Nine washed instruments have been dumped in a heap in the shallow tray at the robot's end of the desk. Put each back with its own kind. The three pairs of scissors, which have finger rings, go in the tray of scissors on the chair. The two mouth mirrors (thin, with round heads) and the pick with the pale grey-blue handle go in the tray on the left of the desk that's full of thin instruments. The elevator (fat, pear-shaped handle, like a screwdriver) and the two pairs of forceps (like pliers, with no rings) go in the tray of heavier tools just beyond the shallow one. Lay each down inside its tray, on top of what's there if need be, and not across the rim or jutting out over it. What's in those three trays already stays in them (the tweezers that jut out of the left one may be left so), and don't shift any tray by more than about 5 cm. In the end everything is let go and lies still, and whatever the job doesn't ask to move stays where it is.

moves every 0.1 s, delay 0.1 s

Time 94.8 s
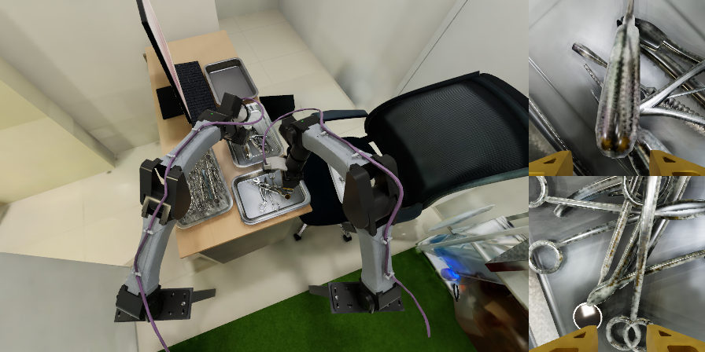C563 R520672329476594474494525597021 L475669380515586549593504464036

R494513506504501501500 L496456487503496491500
R494511506504501501500 L494459485503495490500
R493510506504501501500 L492461484502494489500
R494511505503501501500 L488464478502493488500
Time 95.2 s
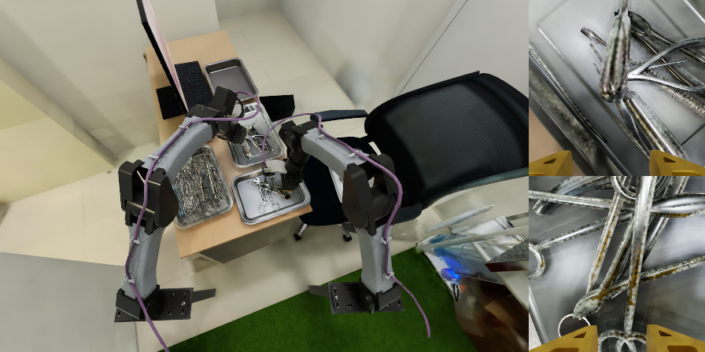C563 R520677329476594475494524597021 L473659371517587546595498468036

R495510505503501501500 L486463477503493487500
R495506505503501501500 L486466475504493486500
R495503505503501501500 L489467479505493485500
R495501506503501501500 L496472494507494487500
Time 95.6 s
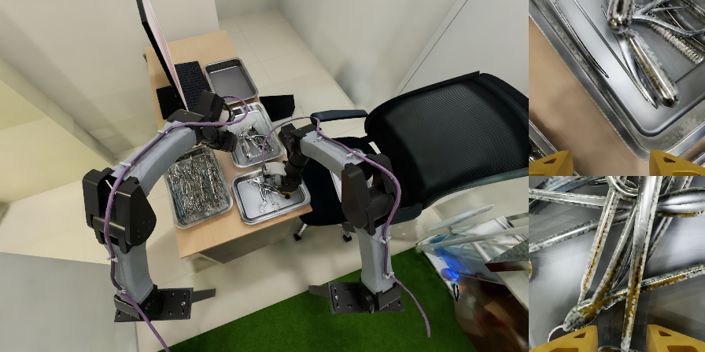C563 R519679329476594476494524597021 L466654358519589541596491475036

R495500505 L496474495508494487500
R496500504 L495476491507494487500
R496500504 L494478491506494488500
R496500503 L493472491507494487500
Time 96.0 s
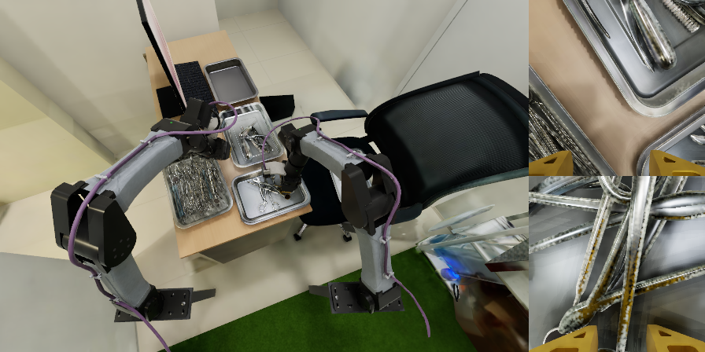C563 R519679330476594477494522597021 L462652346523590538597483482036

R497500502 L493472489507493486500
L494476489507494488500
L493476488506494488500
L493476486506494487500
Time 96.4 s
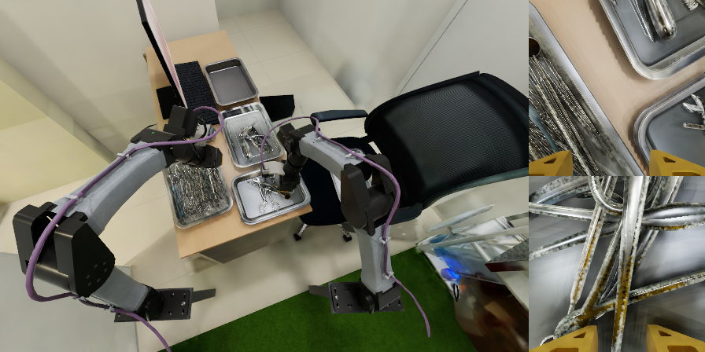C563 R518679330475594478494521598021 L458649337527589538596476489036

L493479488506495488500
L492478485505494488500
L492478483505494488500
L492481484504495489500
